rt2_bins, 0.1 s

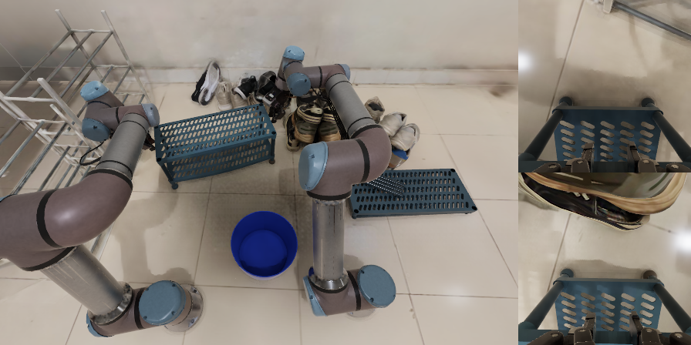R 728 -77 217, -4 25 -97, -97 -23 -2, 36. L 607 454 220, 7 -23 -97, 97 24 2, 36. Camera -96 24 1000, 56 -2 -83, -7 -100 -2

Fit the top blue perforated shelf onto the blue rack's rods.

0 126 125 135 128 128 128 153 125 129 134 128 128 128 152
